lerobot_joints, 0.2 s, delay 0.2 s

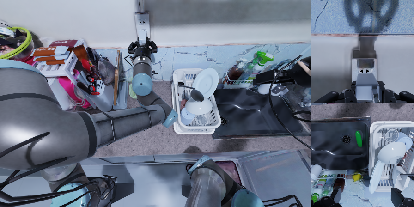R joints 44 -127 110 -95 -71 -41, 371 -371 444, 49 -3 -87, 2 100 -2, 88. L joints 43 -68 110 -221 -39 0, 673 87 418, 100 8 0, -8 100 1, 39. Camera 75 -2 772, 53 3 -85, 3 -100 -2
{"right_j1.pos": 44.0, "right_j2.pos": -127.3, "right_j3.pos": 109.7, "right_j4.pos": -95.2, "right_j5.pos": -70.6, "right_j6.pos": -41.3, "right_grip.pos": 100, "left_j1.pos": 43.3, "left_j2.pos": -68.4, "left_j3.pos": 109.6, "left_j4.pos": -220.9, "left_j5.pos": -38.7, "left_j6.pos": 0.1, "left_grip.pos": 45}

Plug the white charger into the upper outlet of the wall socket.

{"right_j1.pos": 44.0, "right_j2.pos": -127.3, "right_j3.pos": 109.7, "right_j4.pos": -95.2, "right_j5.pos": -70.6, "right_j6.pos": -41.3, "right_grip.pos": 100, "left_j1.pos": 43.7, "left_j2.pos": -71.2, "left_j3.pos": 107.0, "left_j4.pos": -215.6, "left_j5.pos": -39.0, "left_j6.pos": 0.1, "left_grip.pos": 1}
